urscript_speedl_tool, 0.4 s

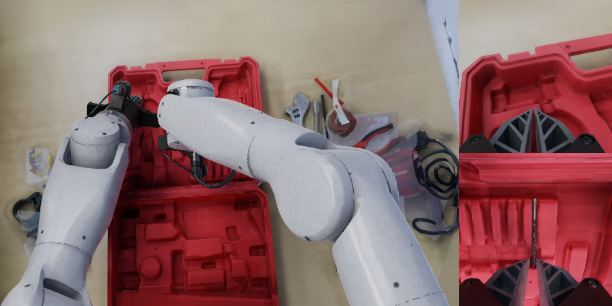R -57 1059 415, -1 99 15, -100 0 -6, 6. L -188 1070 528, 12 68 73, 99 0 -16, 2. Camera 1101, 0 93 36, 100 0 0

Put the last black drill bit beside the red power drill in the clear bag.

speedl(in_tool([0.002, 0.001, 0.027, 0.00, 0.00, 0.00]), a=5) # right
rq_move(239) # right
speedl(in_tool([-0.001, 0.001, 0.001, 0.00, 0.00, 0.00]), a=5) # left
rq_move(250) # left
